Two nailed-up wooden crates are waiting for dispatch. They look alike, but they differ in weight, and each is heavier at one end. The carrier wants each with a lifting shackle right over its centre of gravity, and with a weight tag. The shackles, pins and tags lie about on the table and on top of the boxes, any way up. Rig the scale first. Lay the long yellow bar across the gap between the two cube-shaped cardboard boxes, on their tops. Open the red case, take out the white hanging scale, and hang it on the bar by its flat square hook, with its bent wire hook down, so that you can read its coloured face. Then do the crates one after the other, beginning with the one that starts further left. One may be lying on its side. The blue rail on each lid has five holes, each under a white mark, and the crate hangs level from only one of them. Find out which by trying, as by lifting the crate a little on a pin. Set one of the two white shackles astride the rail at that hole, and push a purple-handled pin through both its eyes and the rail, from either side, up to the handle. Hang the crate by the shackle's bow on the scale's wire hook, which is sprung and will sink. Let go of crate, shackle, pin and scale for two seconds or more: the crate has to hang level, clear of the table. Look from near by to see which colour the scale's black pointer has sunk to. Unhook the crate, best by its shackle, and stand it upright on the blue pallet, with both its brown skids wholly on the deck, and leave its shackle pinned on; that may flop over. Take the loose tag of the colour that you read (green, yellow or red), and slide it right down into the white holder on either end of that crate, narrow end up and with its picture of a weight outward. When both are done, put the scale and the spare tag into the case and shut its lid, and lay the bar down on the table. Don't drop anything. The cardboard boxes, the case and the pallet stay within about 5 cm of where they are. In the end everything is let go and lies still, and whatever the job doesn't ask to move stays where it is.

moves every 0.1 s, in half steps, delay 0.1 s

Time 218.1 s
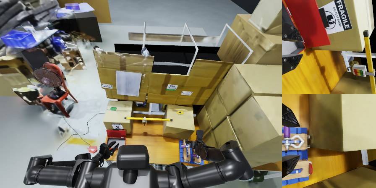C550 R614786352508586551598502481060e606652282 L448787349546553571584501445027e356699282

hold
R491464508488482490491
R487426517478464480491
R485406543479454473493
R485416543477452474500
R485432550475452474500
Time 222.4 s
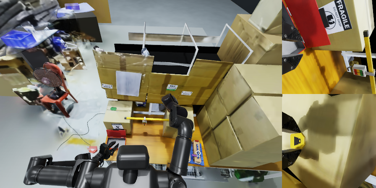C550 R598764414557582505491500600035e562667336 L448787349546553571584501445027e356699282

R498478498
R498452498
R501458504
R503482504e511494494
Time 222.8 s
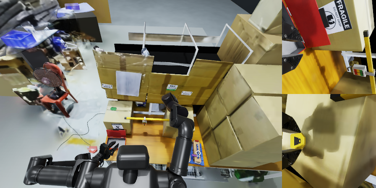C550 R598759414557582505491500600035e562665336 L448787349546553571584501445027e356699282

Re512504498
R498504498
R498504498
hold
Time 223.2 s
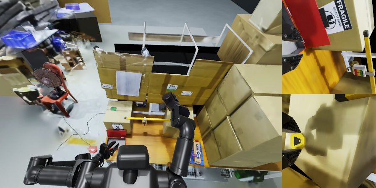C550 R598757414557582505490500600035e564663334 L448787349546553571584501445027e356699282

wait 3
R512488455506506509490
R526474410513512516490
R536462386523522526490
R529464381530530533490
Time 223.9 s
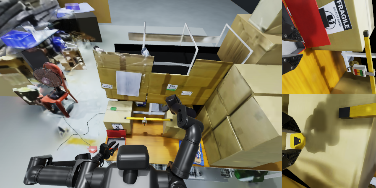C550 R601756403551586507497493600035e573655326 L448787349546553571584501445027e356699282

R527474379533534537490e636464351
R521480382533532537490e637498339
R515494392531532537490
R510498401529532535490
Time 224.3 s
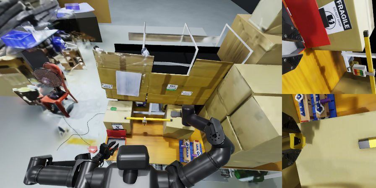C550 R607753379532593517524474594035e597649298 L448787349546553571584501445027e356699282

R508502421525526528490
R505502440520522523490
R505504450518520521490
R506506452520520519490
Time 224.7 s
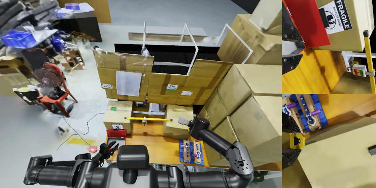C550 R609755363518594527546467583035e610656273 L448787349546553571584501445027e356699282

R504512442522526522490
R508518431523530524490
R513526425527536528490
R511536417530540529490
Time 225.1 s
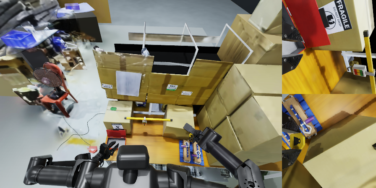C550 R609759351509591539565465567035e610658254 L448787349546553571584501445027e356699282

R509548415530542531490
R505554416528542531490
R502564420528542531490
R499570425528542531490
